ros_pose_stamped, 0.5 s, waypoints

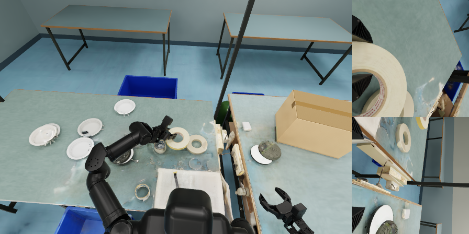R 263 -444 141, 90 35 -27, 37 -93 1, 94. L 621 91 104, 58 -42 -70, -63 -78 -6, 50. Camera -65 49 1087, 65 2 -76, 6 -100 3
right_pose: {position: {x: 0.2628, y: -0.4442, z: 0.1412}, orientation: {x: -0.781, y: -0.153, z: -0.596, w: 0.109}}
right_gripper: {position: 0.0944}
left_pose: {position: {x: 0.6207, y: 0.0911, z: 0.1041}, orientation: {x: 0.866, y: -0.319, z: 0.372, w: 0.103}}
left_gripper: {position: 0.0502}

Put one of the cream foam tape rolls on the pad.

left_pose: {position: {x: 0.3961, y: -0.0976, z: 0.0592}, orientation: {x: 0.743, y: -0.558, z: 0.305, w: 0.207}}
left_gripper: {position: 0.0285}
